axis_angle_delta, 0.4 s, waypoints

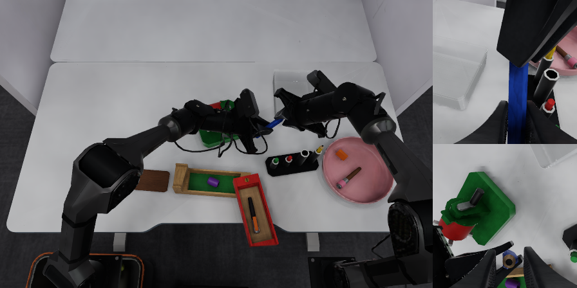R 376 -174 192, 30 42 -86, -43 -74 -51, 23. L 370 -138 147, 12 -86 -49, -98 -18 9, 13. Camera -4 -4 876, 41 0 -91, 0 -100 0

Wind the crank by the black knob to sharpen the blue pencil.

right position: 0.2 0.2 1.2; rotation: 0.39 0.47 -0.79 5.1; gripper: 2.8
left position: 0.7 4.1 2.9; rotation: 0.98 0.00 0.20 8.4; gripper: 0.0
